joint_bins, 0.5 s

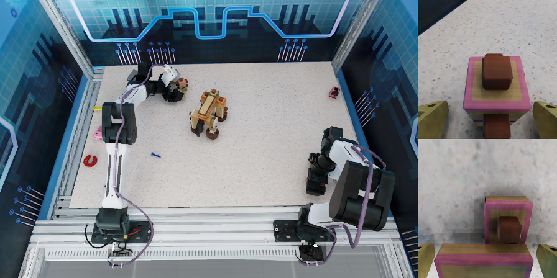R joints -19 79 37 -47 0 87, 184 -366 18, 0 0 -100, -96 27 0, 92. L joints -4 155 126 -16 47 38, 623 141 22, 42 -76 -50, -88 -47 -1, 75. Camera -165 -2 933, 49 1 -87, -1 -100 -2

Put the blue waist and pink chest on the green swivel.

128 128 128 128 128 128 136 128 128 128 127 127 128 47
